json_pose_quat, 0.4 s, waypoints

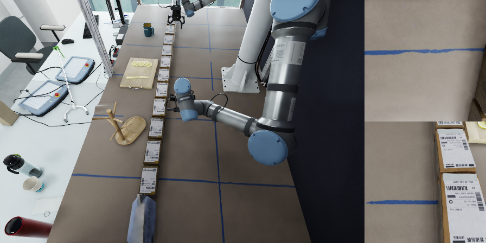R 507 -506 110, 1 50 -87, 100 -1 0, 88. L 421 353 133, 0 -48 -88, 100 -1 0, 87. Camera 408 1111 1003, 1 -57 -82, -100 -3 1
{"right": {"position": [0.507, -0.506, 0.110], "rotation": [0.181, -0.687, -0.679, -0.185], "gripper": 0.088}, "left": {"position": [0.421, 0.353, 0.133], "rotation": [0.174, 0.688, 0.682, -0.176], "gripper": 0.087}}

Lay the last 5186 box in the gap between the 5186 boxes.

{"right": {"position": [0.415, -0.500, 0.166], "rotation": [0.181, -0.687, -0.680, -0.184]}, "left": {"gripper": 0.088}}
